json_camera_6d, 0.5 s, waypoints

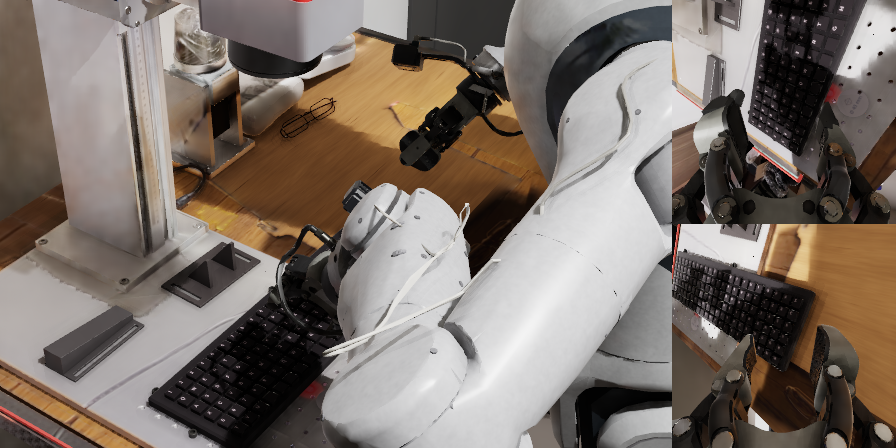R 100 -90 1442, -73 67 16, 15 -7 99, 50. L -31 96 1169, -38 31 87, 79 60 13, 60. Camera 921, 0 -80 -61
{"right": {"position": [0.100, -0.090, 1.442], "rotation": [-0.668, -0.743, 0.049, 0.150, -0.070, 0.986], "gripper": 0.050}, "left": {"position": [-0.031, 0.096, 1.169], "rotation": [0.483, -0.737, 0.473, 0.788, 0.602, 0.132], "gripper": 0.060}}

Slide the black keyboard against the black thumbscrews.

{"done": true}
